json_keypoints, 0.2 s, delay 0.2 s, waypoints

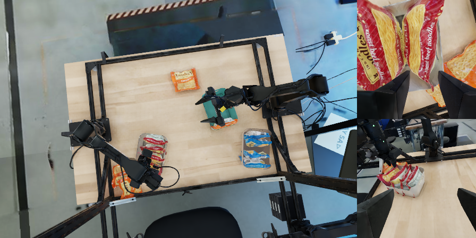R -18 -54 252, -16 91 -37, 98 10 -18, 79. L -217 247 119, 3 3 -100, -87 49 -1, 35. Camera -209 74 1448, 15 -2 -99, -15 -99 0
{"right": {"points": [1.1, -164.1, 296.5, -66.1, -59.0, 260.6, 30.7, -49.6, 243.0]}, "left": {"points": [-220.1, 243.3, 239.1, -240.9, 259.8, 118.9, -193.0, 233.2, 119.4]}}

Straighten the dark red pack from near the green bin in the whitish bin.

{"right": {"points": [1.2, -163.4, 296.6, -66.8, -58.9, 260.1, 31.0, -48.8, 243.1]}, "left": {"points": [-219.7, 243.2, 222.9, -239.9, 259.3, 102.7, -192.9, 233.5, 103.3]}}
